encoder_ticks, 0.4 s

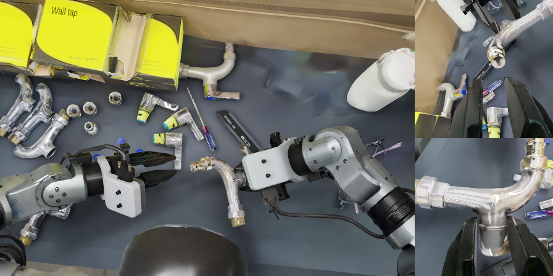R joints -51 -61 47 -12 26 7 68, 198 -53 85, -26 68 -68, 93 37 2, 24. L joints -58 95 -87 -27 -24 -30 -5, 200 62 120, 29 -88 -38, -86 -7 -51, 18. Camera 121 -4 943, 15 2 -99, 11 -99 0
1470,1357,2582,1911,2339,2123,2827,24,1393,3132,1057,1736,1776,1702,1988,18

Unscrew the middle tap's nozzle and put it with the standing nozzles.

1470,1357,2582,1911,2339,2123,2827,0,1392,3141,1127,1706,2405,1784,2239,17
